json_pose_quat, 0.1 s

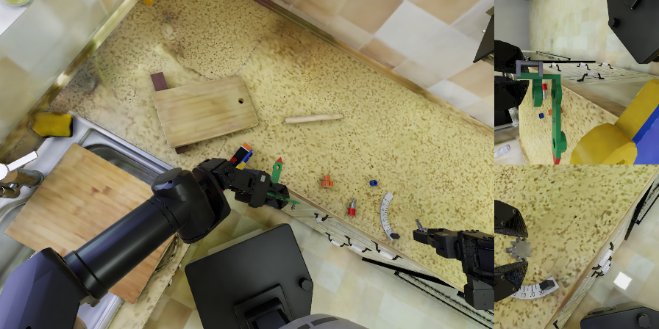R 78 -509 84, 6 -27 -96, 27 93 -25, 33. L 328 -123 133, -42 -65 -63, 80 -59 7, 6. Camera 363 79 799, 13 -20 -97, -36 -92 14
{"right": {"position": [0.078, -0.509, 0.084], "rotation": [0.049, 0.130, 0.981, -0.133], "gripper": 0.033}, "left": {"position": [0.328, -0.123, 0.133], "rotation": [0.223, 0.813, 0.393, -0.367], "gripper": 0.006}}

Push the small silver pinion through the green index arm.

{"right": {"position": [0.086, -0.497, 0.089], "rotation": [0.047, 0.140, 0.982, -0.120], "gripper": 0.000}, "left": {"position": [0.325, -0.120, 0.132], "rotation": [0.227, 0.814, 0.389, -0.366], "gripper": 0.000}}
